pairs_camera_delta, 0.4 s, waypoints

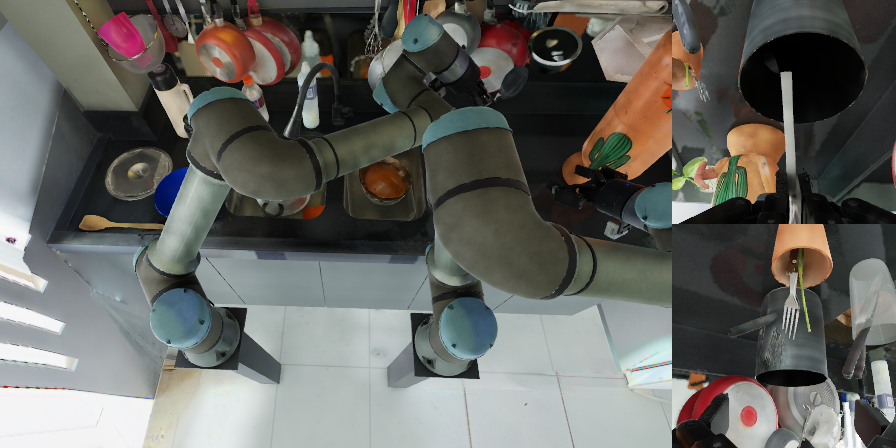R 539 -115 859, -36 -45 82, -90 39 -19, 87. L 397 -317 929, 74 23 63, -12 -88 47, 9. Camera 972, -2 -47 -88

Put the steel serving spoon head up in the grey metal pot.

R: position x=+0 y=+0 z=+0 rotation rx=+0.1 ry=+0.0 rz=+0.0 grip=+1 | L: position x=+46 y=-16 z=+15 rotation rx=+0.9 ry=+0.4 rz=+0.6 grip=-8
